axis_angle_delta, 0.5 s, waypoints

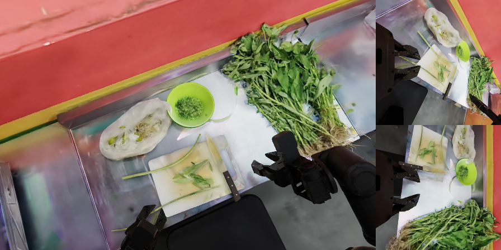R 283 -185 108, 43 6 -90, 7 -100 -4, 43. L 273 194 84, 43 -48 -76, -81 -58 -9, 22. Camera 266 94 970, 25 -12 -96, -40 -92 1

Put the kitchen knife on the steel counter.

right position: -1.3 10.7 -4.4; rotation: -0.19 0.98 -0.09 15.5; gripper: 4.2
left position: 0.2 -3.6 -3.2; rotation: 0.24 0.22 -0.95 35.8; gripper: 2.2
